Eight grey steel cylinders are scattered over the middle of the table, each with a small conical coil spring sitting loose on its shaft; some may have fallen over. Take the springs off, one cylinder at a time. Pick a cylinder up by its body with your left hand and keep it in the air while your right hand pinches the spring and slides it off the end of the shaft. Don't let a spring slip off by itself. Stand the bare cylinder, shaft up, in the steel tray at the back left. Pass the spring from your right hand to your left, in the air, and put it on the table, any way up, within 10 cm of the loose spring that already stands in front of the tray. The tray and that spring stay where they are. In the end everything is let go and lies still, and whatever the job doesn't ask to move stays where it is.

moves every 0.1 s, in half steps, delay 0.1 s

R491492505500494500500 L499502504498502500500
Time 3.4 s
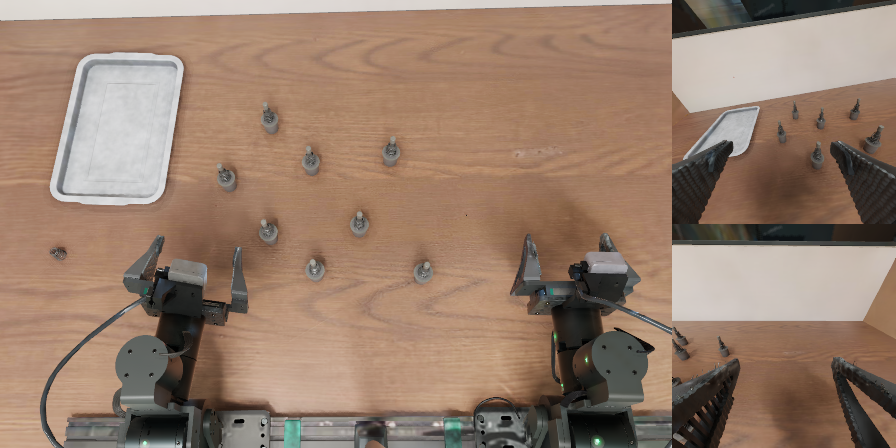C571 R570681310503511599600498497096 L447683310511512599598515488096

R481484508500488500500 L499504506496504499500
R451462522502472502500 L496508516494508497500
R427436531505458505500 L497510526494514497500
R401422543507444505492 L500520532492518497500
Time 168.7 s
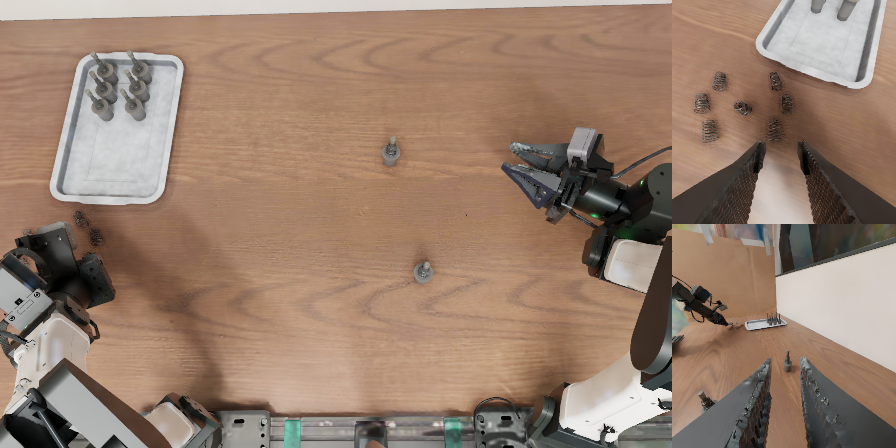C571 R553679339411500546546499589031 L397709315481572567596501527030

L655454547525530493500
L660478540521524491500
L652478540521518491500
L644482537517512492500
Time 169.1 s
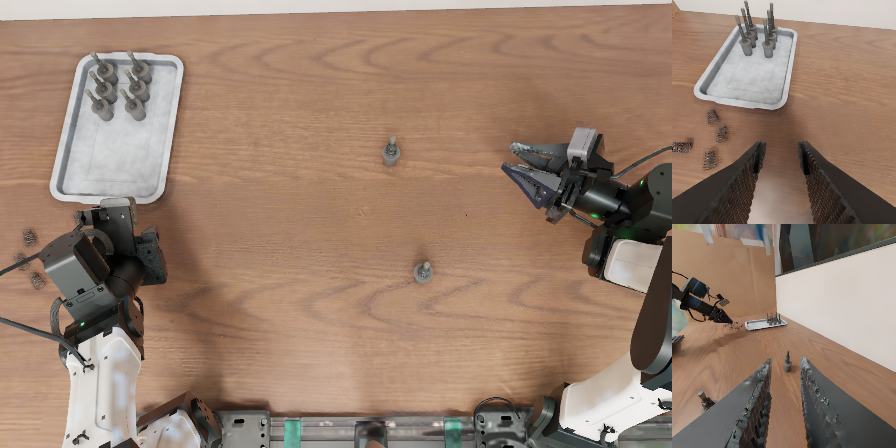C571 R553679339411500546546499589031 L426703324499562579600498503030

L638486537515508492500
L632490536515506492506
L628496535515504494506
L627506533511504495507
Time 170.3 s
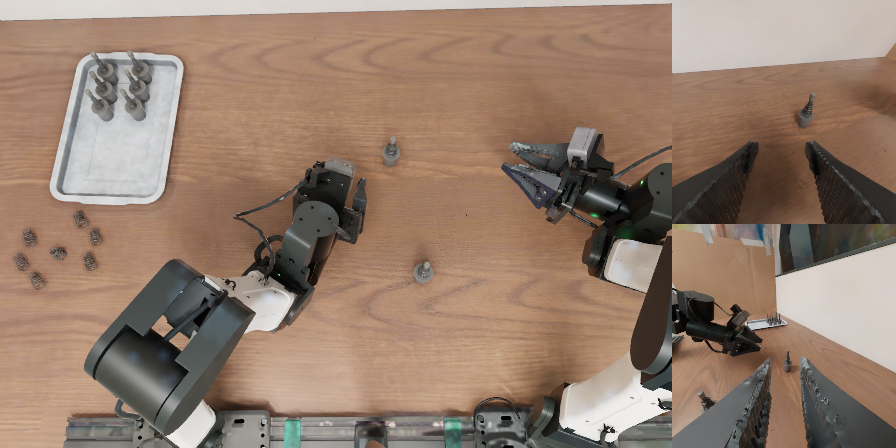C571 R553679339411500546546499589031 L500707345534537587594496465045

L572536548514512502500
L544526536510508501500
L531518526508508503500
L522500517506506501500
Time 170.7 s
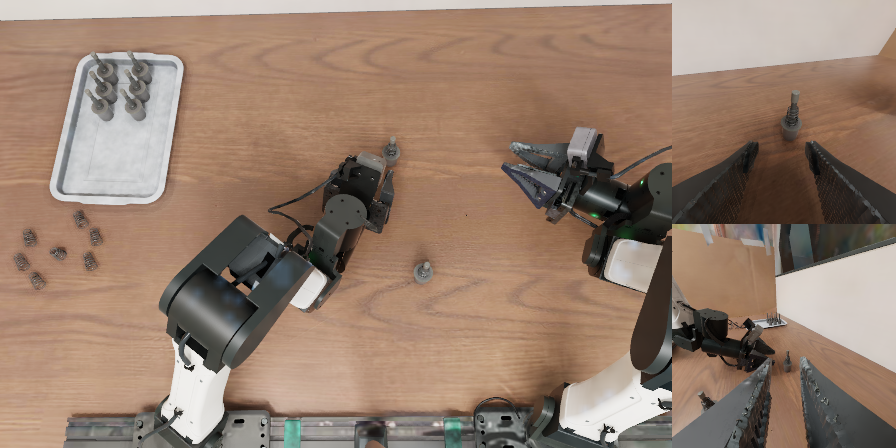C571 R553679339411500546546499589031 L509715351537533587592499461045

L520490513506506499500
L517488510506504499500
L517488510504504499500
L515490510
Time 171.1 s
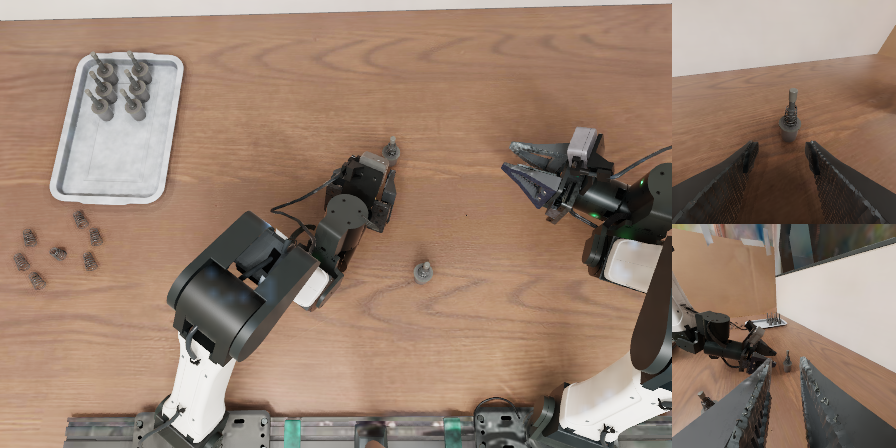C571 R553679339411500546546499589031 L510716352538532587592500460045

L515488510
L511494506
L506500503
L504504501
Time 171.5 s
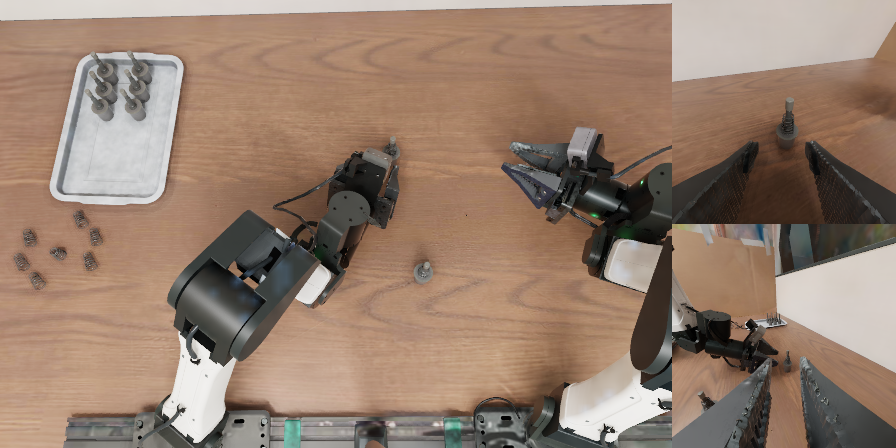C571 R553679339411500546546499589031 L511714353539530587591499459045

hold
hold
hold
hold
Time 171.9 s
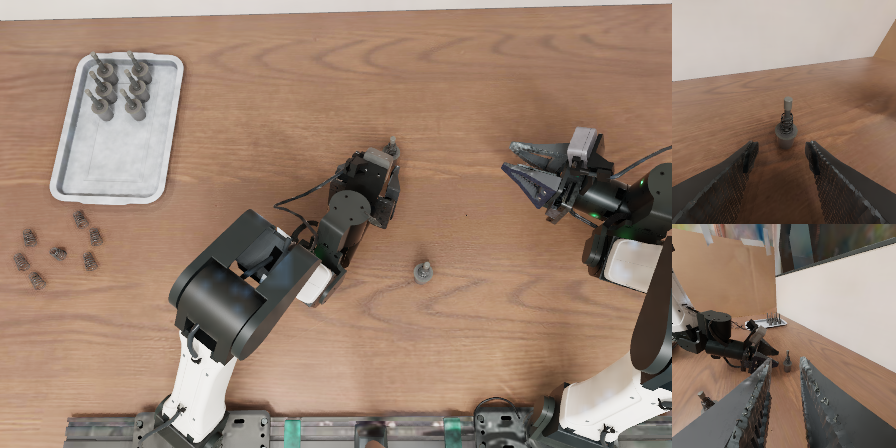C571 R553679339411500546546499589031 L512714353539530587591500459045

hold
L503504504
L507506509
L513516520
L519524527
L520530531
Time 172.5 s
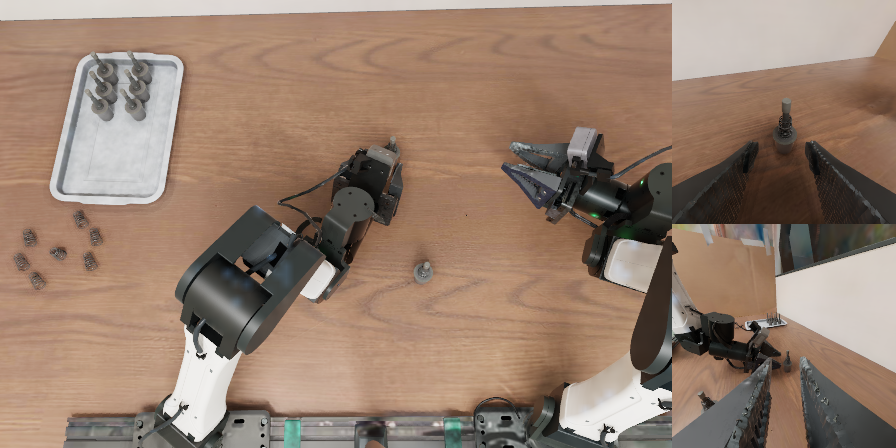C571 R553679339411500546546499589031 L513716356539530587591500459045

L518530531
L511522526
L506514519
L501506510
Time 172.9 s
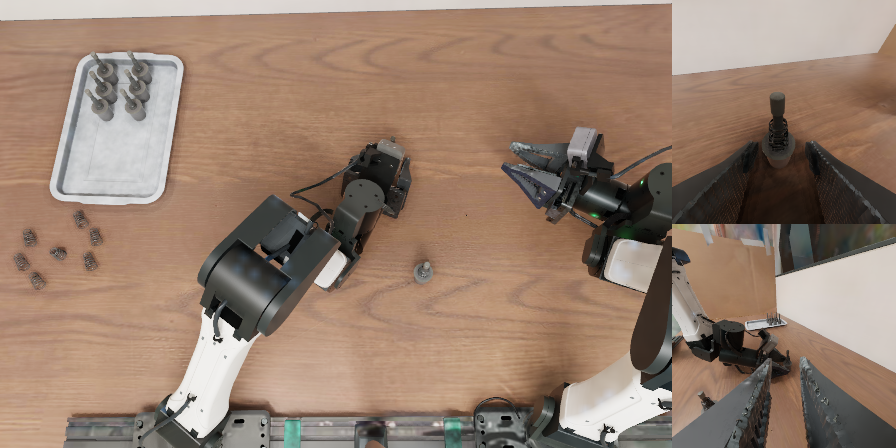C571 R553679339411500546546499589031 L517721360540531586591500458045

L499502504
hold
L496502501
L496502503500498500491
L496502503500498500491
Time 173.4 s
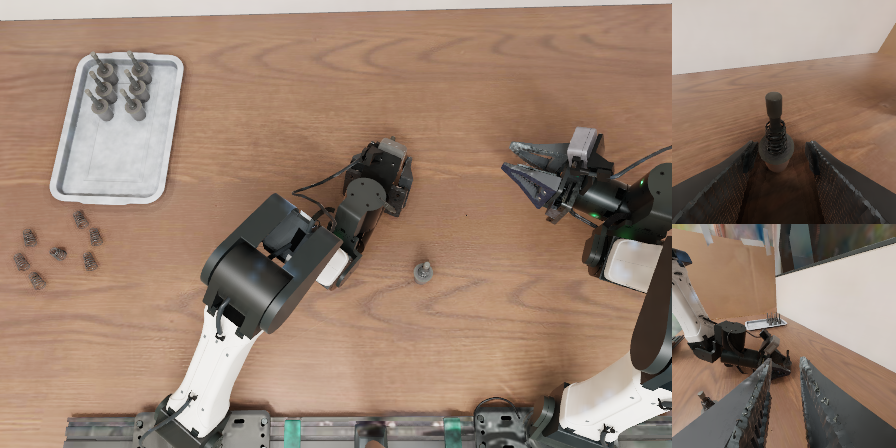C571 R553679339411500546546499589031 L518721361540530586591500458041

L498500502500500500482
L498500502502500500482
L498500500502500500482
L500500500500500500483
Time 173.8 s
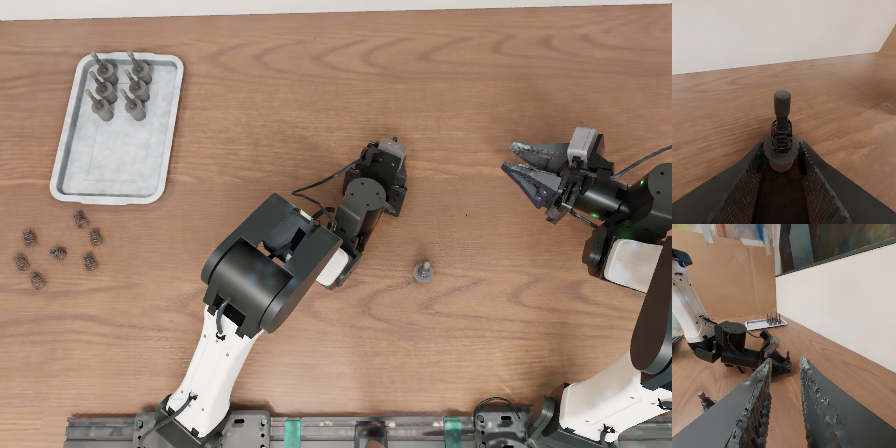C571 R553679339411500546546499589031 L517721361540530587591500458026

R484500502502496500500 L500486500500500500491
R469500506502492500500 L500470500500500500491
R425502514500482500500 L494426499500504500491
R386506519498472500500 L490382497502508498490
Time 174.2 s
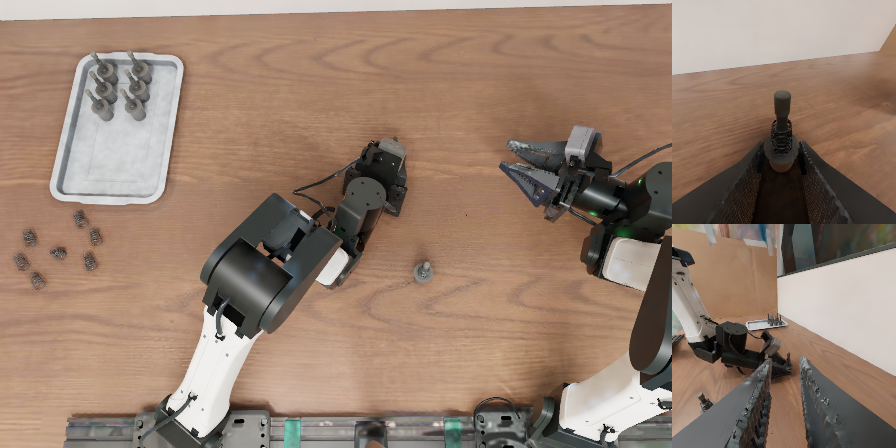C571 R548677339409500542542497591031 L517721360539534585591501458026

R359512528496468499500 L448358485507516495490
R350518533498468500500 L406348477513522492490
R344520536500470500500 L371376467511528493490
R342520535498470500500 L363410455508534497490
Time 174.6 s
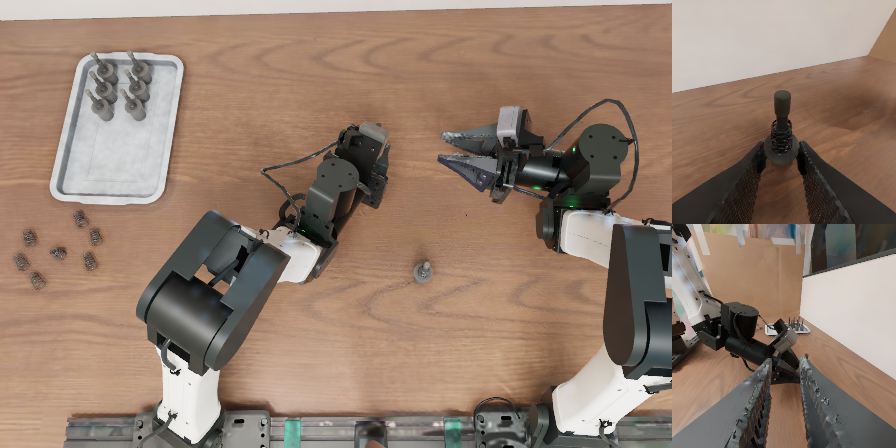C571 R526676342402500522521497598031 L506705359545534583588500453026

R342520535496472499500 L372434445506540499490
R342520533498474500500 L383438438508544499490
R347522528498476500500 L401436440510546497490
R351526525498478500500 L411436442512548498490
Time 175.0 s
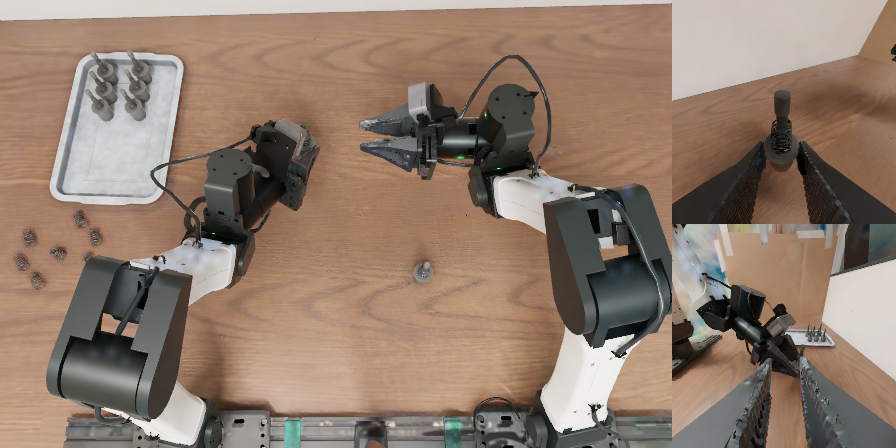C571 R495675346400500498498497600031 L477698354554536576582498443026

R372526519498486500500 L440442454514548498490
R391528514496492499500 L460440464516546498490
R424528510 L496434487523538497490
R446530511 L512432504527530497490
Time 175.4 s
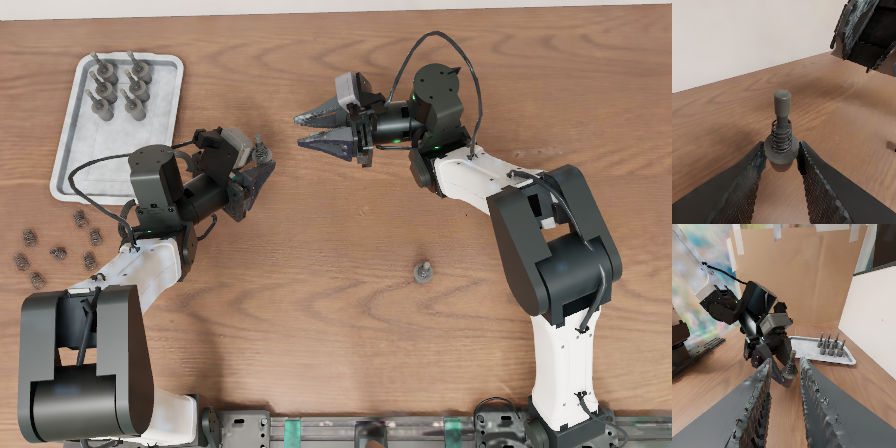C571 R478675347401499489489496599031 L466697348565538566573494432026

R470530510494504497500 L518446502520522499490
R482532512494504497500 L512462500512514500490
R487532508496504497500 L506474499508508499490
R487534506496504497500 L504474501508506499490
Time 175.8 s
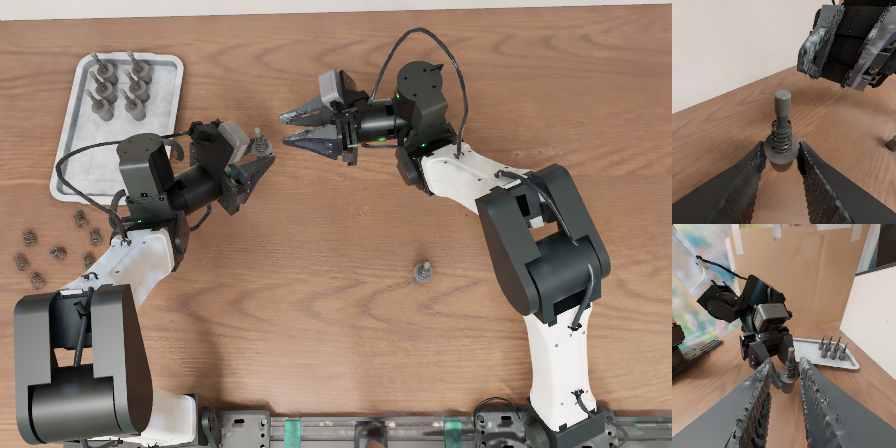C571 R475674348401499489489496599031 L467692349571534562566498425026

R487534506496504497500 L504474501508504499490
R487534506494502497500 L502474502508504499490
R489530505 L502478500506504499490
R494516501 L500480500506502499490
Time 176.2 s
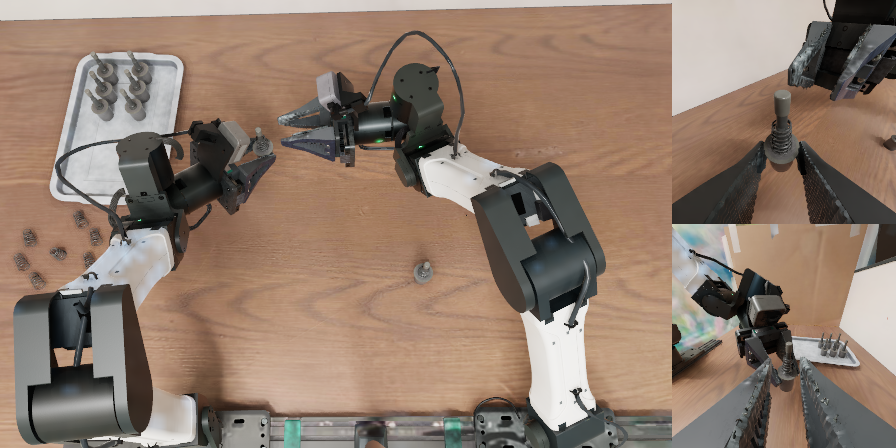C571 R474677349401500490490498599031 L468691349572533561565499424026

R498504502 L500486500
L498488500
L498490500
L498492500
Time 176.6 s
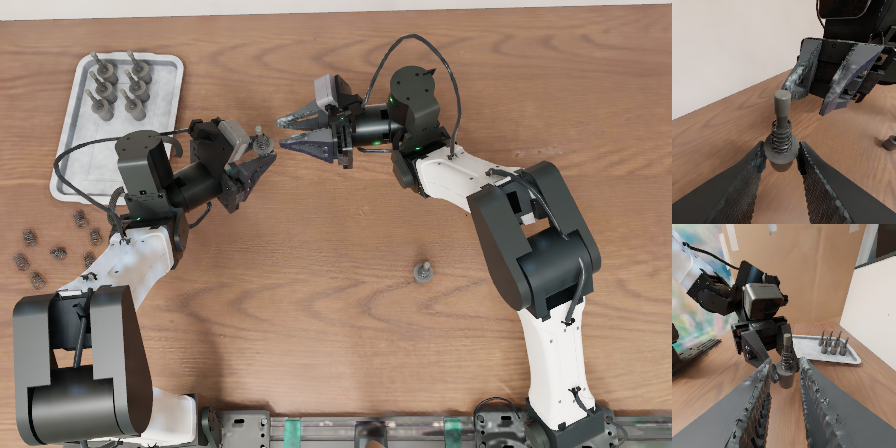C571 R473679349400500490490499600031 L468690349573532561564500423026

hold
hold
hold
hold
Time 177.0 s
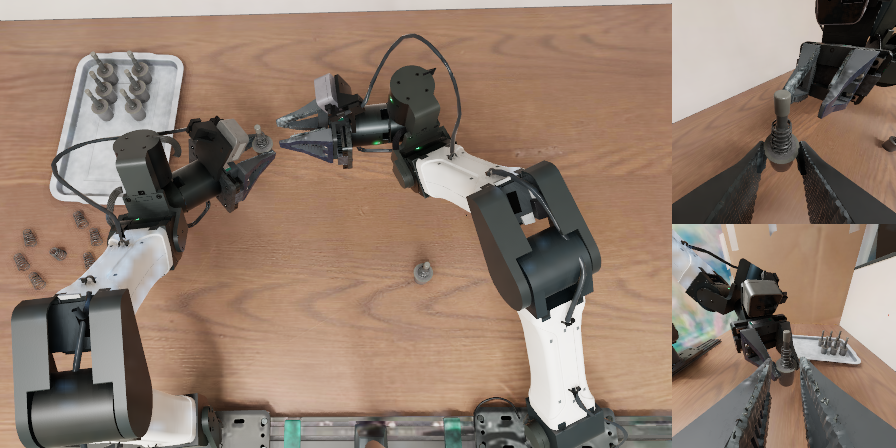C571 R473678349400500490490499600031 L468689349573531561564501423026

hold
hold
R492500499
R484500498
R466500497
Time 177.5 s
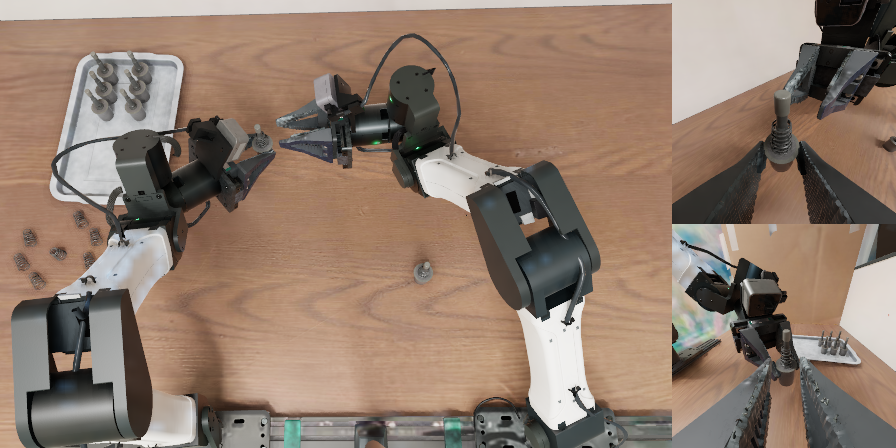C571 R472678349401500490490499599031 L468689349573531561564501423026

R452502498
R458500498
R468500500
R487500504
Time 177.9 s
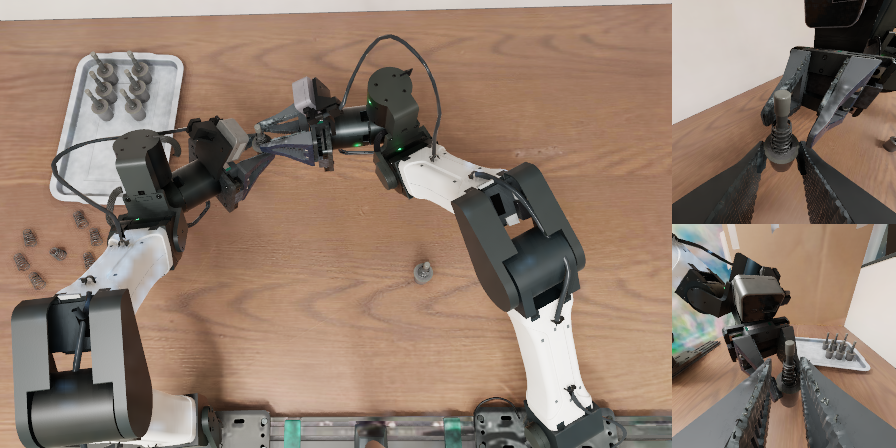C571 R465679347401500488488499599031 L468689349573531561564501423026

R495500507
R499500506
R499500504
R499500504500502502495
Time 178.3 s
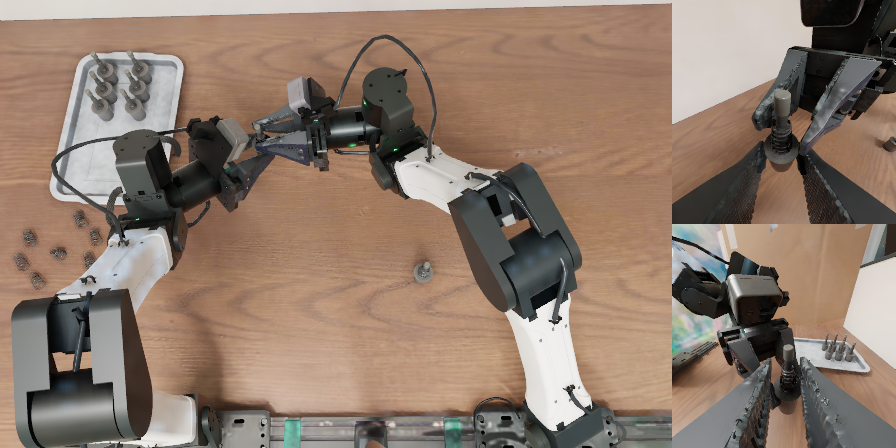C571 R465679348401500489489499599031 L468689349573531561564501423026

R500500502500502502495
R500500502500502500490
R500498500500502500490
R500498500500500500490
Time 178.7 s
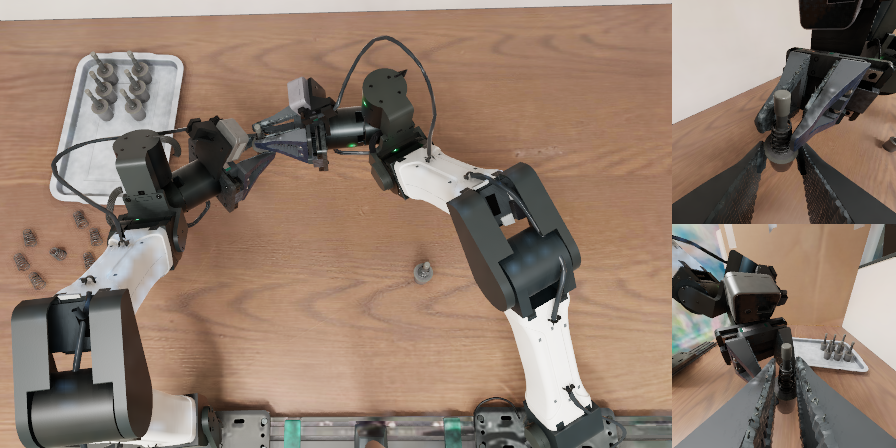C571 R464679348400500490490499599021 L468689349573531561564501423026

R500498498500500500491
R500490498500500500492
R500484498500500500492
R500464498500500500495
